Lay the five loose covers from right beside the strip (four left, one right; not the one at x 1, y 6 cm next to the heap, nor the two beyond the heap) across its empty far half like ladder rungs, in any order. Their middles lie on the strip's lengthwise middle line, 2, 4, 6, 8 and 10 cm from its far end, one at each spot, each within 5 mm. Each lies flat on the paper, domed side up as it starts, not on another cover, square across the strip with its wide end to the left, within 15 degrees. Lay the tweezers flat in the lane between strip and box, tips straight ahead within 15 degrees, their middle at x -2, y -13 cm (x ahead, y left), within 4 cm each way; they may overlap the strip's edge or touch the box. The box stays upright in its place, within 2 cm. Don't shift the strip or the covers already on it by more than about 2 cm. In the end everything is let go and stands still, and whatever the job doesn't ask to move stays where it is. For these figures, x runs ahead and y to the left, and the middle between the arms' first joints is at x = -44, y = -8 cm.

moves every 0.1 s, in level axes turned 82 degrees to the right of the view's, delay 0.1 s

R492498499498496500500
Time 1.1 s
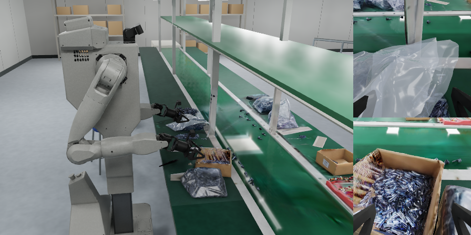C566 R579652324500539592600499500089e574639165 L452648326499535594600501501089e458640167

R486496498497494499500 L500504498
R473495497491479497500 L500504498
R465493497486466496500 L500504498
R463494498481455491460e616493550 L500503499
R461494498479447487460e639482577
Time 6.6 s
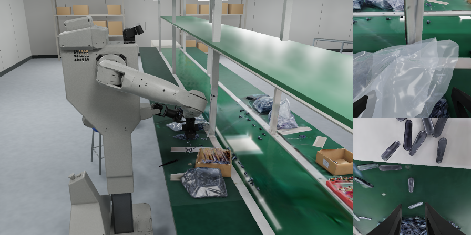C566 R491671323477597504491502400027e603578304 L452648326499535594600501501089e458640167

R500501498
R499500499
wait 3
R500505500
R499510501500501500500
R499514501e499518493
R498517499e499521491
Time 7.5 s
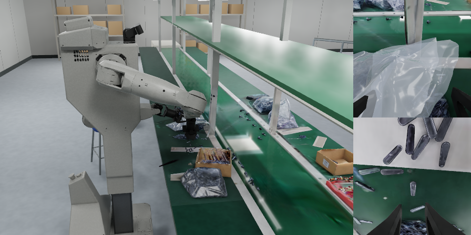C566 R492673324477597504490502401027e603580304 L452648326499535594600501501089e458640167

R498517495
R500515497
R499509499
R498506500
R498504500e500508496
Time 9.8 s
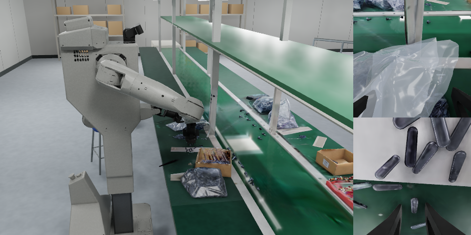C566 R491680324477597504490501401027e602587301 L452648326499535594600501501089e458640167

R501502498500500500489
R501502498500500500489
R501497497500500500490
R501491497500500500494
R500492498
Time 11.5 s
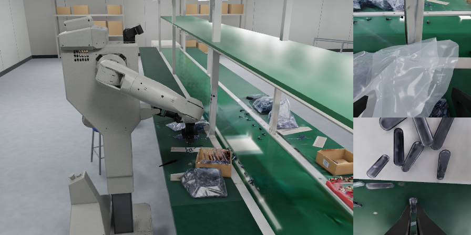C566 R491678322477597502488500401006e603587300 L452648326499535594600501501089e458640167

R512485520500528497500
R515487523499541496500
R517490523498550495500
R519494522496557495500e504531483
R524501516493564494500e500534483
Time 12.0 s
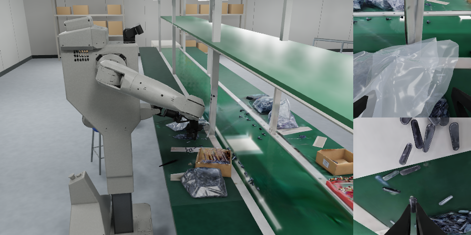C566 R493670332481597513451502413006e604585301 L452648326499535594600501501089e458640167

R527503516491570494500e496535482
R530502518490575494500e493537481
R531502517488577494500e491536481
R529505512487574495500e489533483
R524510507487567497500e489529485
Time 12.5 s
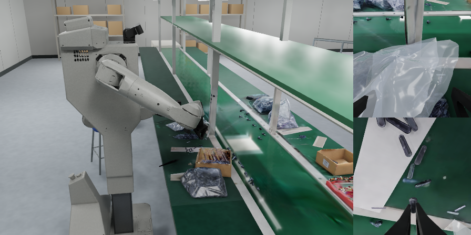C566 R500668342495598517402499479006e603596295 L452648326499535594600501501089e458640167

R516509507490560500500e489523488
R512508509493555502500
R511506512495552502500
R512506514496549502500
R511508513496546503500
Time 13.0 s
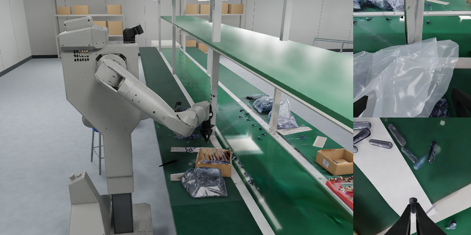C566 R508669348504600505428499569005e600605290 L452648326499535594600501501089e458640167

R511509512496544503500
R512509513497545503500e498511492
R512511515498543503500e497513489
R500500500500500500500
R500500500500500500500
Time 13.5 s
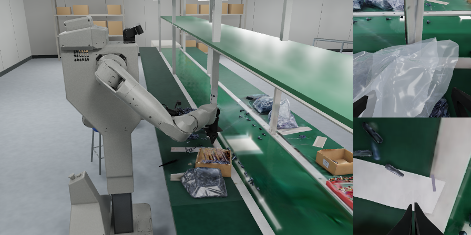C566 R514671355499600500490500599003e598610287 L452648326499535594600501501089e458640167

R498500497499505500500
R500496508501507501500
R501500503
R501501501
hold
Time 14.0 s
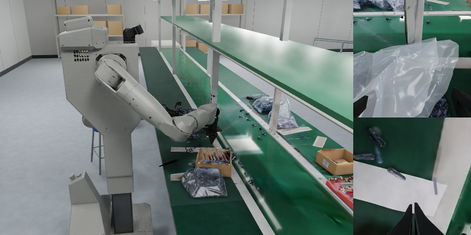C566 R512671353498600498491501600003e597611286 L452648326499535594600501501089e458640167

hold
R498502497500491500500
R495503494501481499500
R492504492501468499500
R491504492501460499500
R491502494501458499528
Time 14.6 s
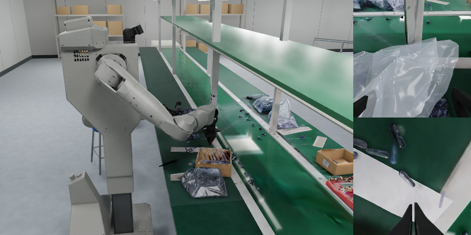C566 R510674350500600498459502591003e598610288 L452648326499535594600501501089e458640167

R491502495502458499528
R492503496502466500517
R493504496501473500500
R496502498501486500500e500492506
R498500500501496500500e500494504
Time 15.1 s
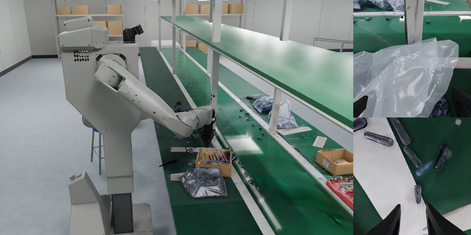C566 R508677348501600499414501552030e598606291 L452648326499535594600501501089e458640167

R499497502
R499497501
R498498501
R499499501
R499499501
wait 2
R497502497498500497500
R494504495496500493500
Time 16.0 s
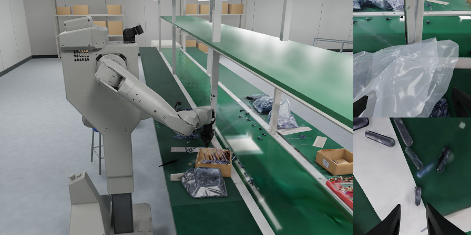C566 R508677348502600500414502550030e597604292 L452648326499535594600501501089e458640167

R492505495496500494500
R490506495498500497500
R497507496
R502508498e499494505
R504508499e501493505
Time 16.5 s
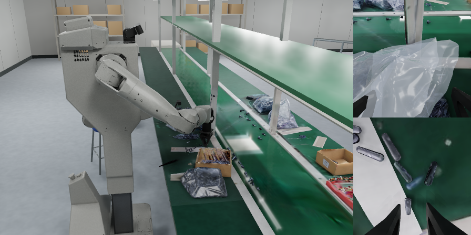C566 R504678346507600497414508550030e591604293 L452648326499535594600501501089e458640167

R503505502
R502503503
R501505500
R501505499502500504500
R501505500505499508500
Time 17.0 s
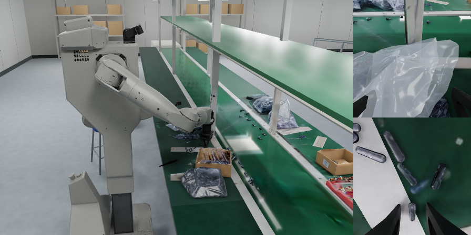C566 R504680346507600497414508550030e592603294 L452648326499535594600501501089e458640167

R504504498503500505500
R507506496
R503504497499500500494
R500502497499499500494
R500503497499500500489
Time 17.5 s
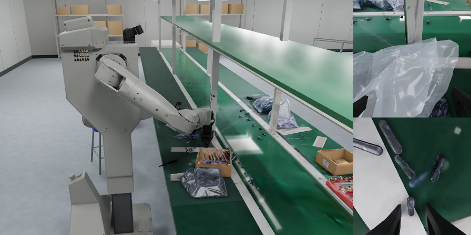C566 R506680348501600501414500551026e596603293 L452648326499535594600501501089e458640167

R500502498500500500489
R499496498500500500489
R498489499500500501492
R499491500500500501495
R501494501
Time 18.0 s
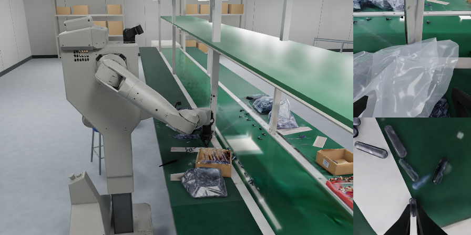C566 R505679346501600501414501550005e597603293 L452648326499535594600501501089e458640167

R502497501
R502498501
R502498501
R502498502
R501498501
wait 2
R500499500500500500524
R500499500500500500524
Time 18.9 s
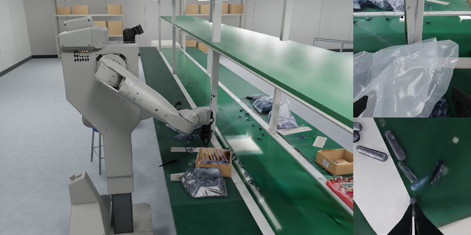C566 R505679346501600501414500550007e597603293 L452648326499535594600501501089e458640167

R501500500498500497514
R501500500497500494500
R501501502497500494500
R497502501498499496500
R497505500
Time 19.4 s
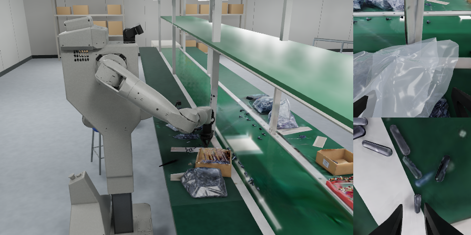C566 R506678346507600497414507551025e594603294 L452648326499535594600501501089e458640167

R500507500
R500506500e499495504
R501506499e499495504
R501504501
R501505502
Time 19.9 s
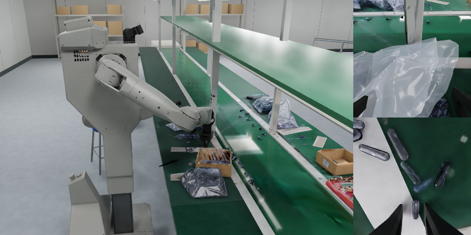C566 R506680346508600496414509550025e593601296 L452648326499535594600501501089e458640167

R500504501
R500503500
R500503500
R500503499
R500503499
R500503499
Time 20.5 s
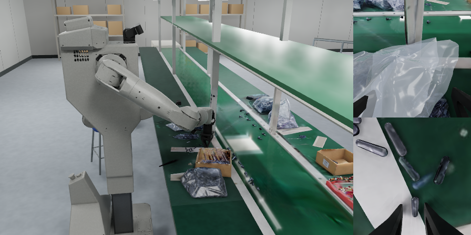C566 R506680347509600496414509551025e593601296 L452648326499535594600501501089e458640167

R500503500
R500502500
R500502500
R500502499
R500502499
R500502500
R500502500
R500503499503500504500
R500503499505500509500
R499503498504500508500
R502502497501501503500
R504503497499500499494
R503503497499500499494
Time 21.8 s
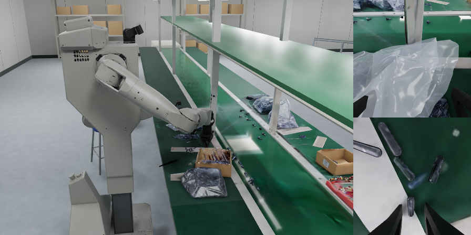C566 R505680348500600501414499551025e597602294 L452648326499535594600501501089e458640167

R502503497499500500489
R501503498500500500489
R499503499500500500491
R498503500501500501495
R498503501
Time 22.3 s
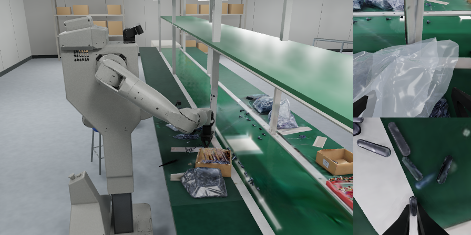C566 R507680347502600500414502551009e597602294 L452648326499535594600501501089e458640167

R497503501
R498503501
R497503500
R497503501501500502507
R498503501
R498496501
R497489501
R497490500
R498492501
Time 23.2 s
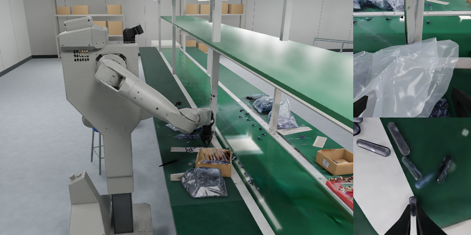C566 R507680347501600501414501551006e598602294 L452648326499535594600501501089e458640167

R500494501
R500495501
R500495501
R499495500
R500497500
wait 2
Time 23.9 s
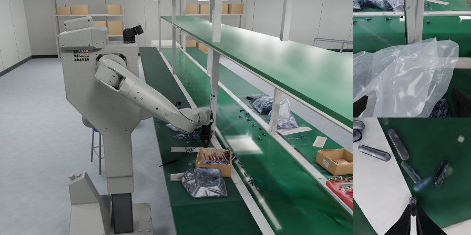C566 R506679346501600501414500550006e598602294 L452648326499535594600501501089e458640167

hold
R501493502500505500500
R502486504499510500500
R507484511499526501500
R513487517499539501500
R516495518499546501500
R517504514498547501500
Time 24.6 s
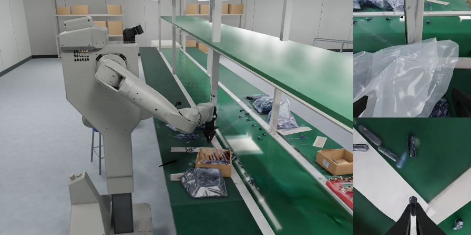C566 R507670352498600502442498582005e598602293 L452648326499535594600501501089e458640167

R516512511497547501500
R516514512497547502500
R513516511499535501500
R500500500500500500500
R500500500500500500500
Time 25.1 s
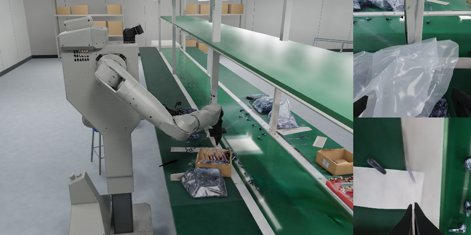C566 R516672361497600502509498600003e598610287 L452648326499535594600501501089e458640167

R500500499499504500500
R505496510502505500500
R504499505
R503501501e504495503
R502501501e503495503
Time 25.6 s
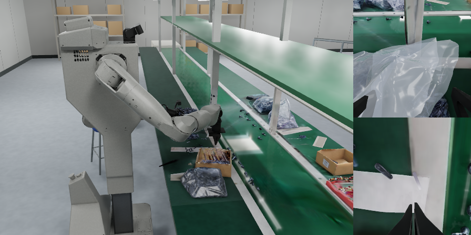C566 R514672359496600501508499600003e596611286 L452648326499535594600501501089e458640167

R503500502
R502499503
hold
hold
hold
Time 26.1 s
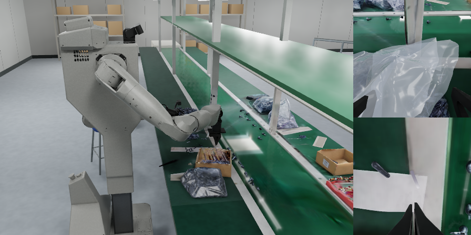C566 R514672360497600502508498600003e597610287 L452648326499535594600501501089e458640167

R495501494499489499500
R489503489499478499500
R484504486500464498500
R482504485501455497500
R482504486501460498528
R481503489501469499528
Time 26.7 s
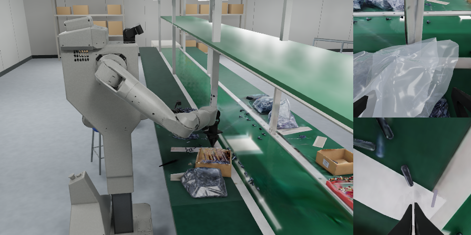C566 R511676354500600500457500590008e597607290 L452648326499535594600501501089e458640167

R489502494501484499517
R495499499500495500500
R498499500
hold
hold
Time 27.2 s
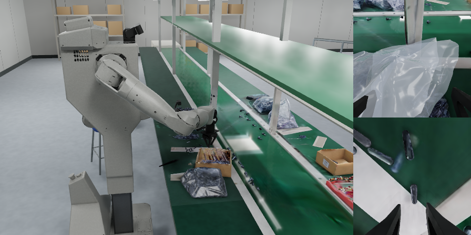C566 R507677352501600500439501579030e595605292 L452648326499535594600501501089e458640167

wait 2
R497503497498498497500
R495506494495496495500
R493506495495496496500
R492505496497497498500
R497506498
R500506499e498495504
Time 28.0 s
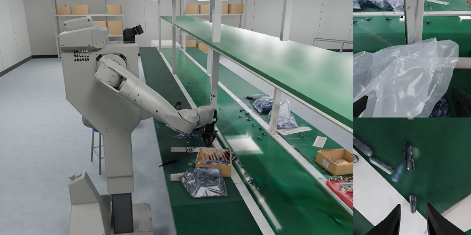C566 R504678350506600495436507576030e590605293 L452648326499535594600501501089e458640167

R501507500e500494504
R502505502
R501505502
R501506500
R501505499
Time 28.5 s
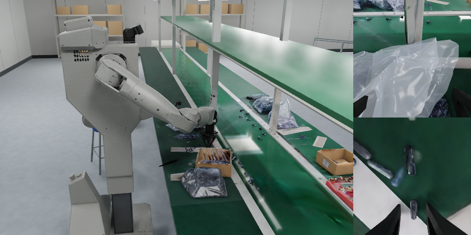C566 R505680350506600494436509576030e590604294 L452648326499535594600501501089e458640167

R502504500
R502503501
R502503501
R501503501
R501503501
R501502501
R501502501
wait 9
R501497502
R502494502
R502494503
R503496501
R502499499
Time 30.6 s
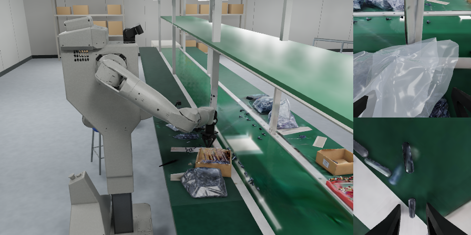C566 R505680351506600495435508576030e590604295 L452648326499535594600501501089e458640167

R502502498
R502504498500501501500
R502504499e505498501
R502502501e505496502
R502502500
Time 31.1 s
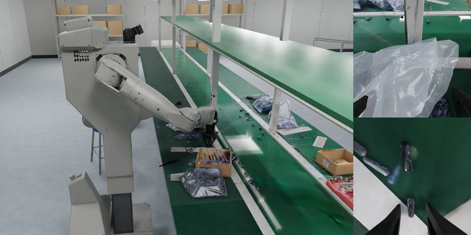C566 R505680351505600495435507576030e590603295 L452648326499535594600501501089e458640167

R502502500501500500476
R502502500501500500476
R500502502502500501487
R500502500
R500502499
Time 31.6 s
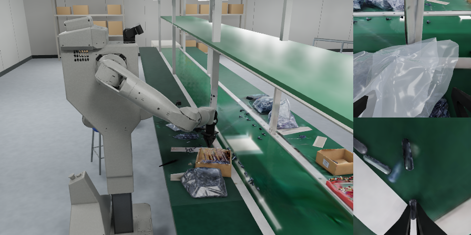C566 R505680351505600496435506576007e591602295 L452648326499535594600501501089e458640167

R500502499
R500502499500500500507
R500502499
R500495500503500503500
R500488500505500505500
R502490499503501504500
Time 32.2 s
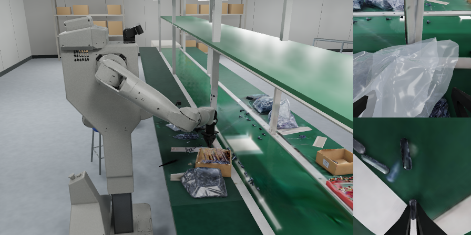C566 R505680352503600500435502576007e592602295 L452648326499535594600501501089e458640167

R503494495
R499496496
R497497495
R497497495
R498498497
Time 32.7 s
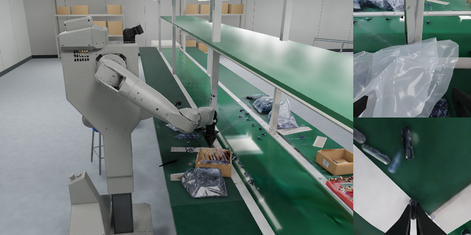C566 R507679352501600502436499577007e596602294 L452648326499535594600501501089e458640167

R499498497
R499499498
hold
hold
hold
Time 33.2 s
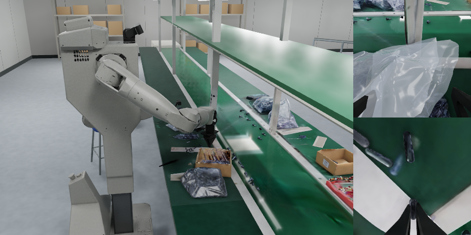C566 R506678352501600501436500577007e596602294 L452648326499535594600501501089e458640167

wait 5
R504498504500507500500
R509496509500514500500
R513496512500527501500
R515499514499538502500
R518504513499542502500
R518508511499542502500
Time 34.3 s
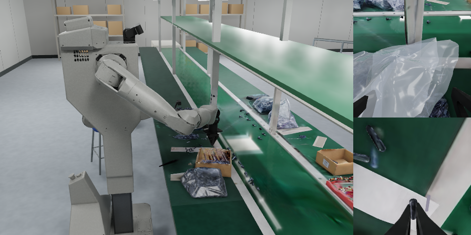C566 R509675356498600501474499596007e596605292 L452648326499535594600501501089e458640167

R515509509499533501500
R514509508499524501500e477546464
R508508505499512500500e476542468
R503510498499507501500e478536472
R498514490498503501500e485523481
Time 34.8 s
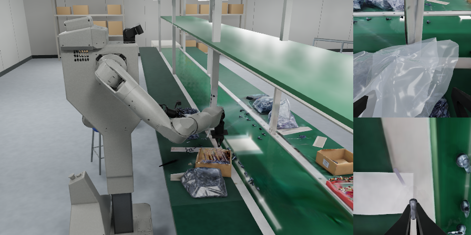C566 R517674364497600504517497599007e594614284 L452648326499535594600501501089e458640167

R496514488
R497506495
R500499502
R501497504
R501498503
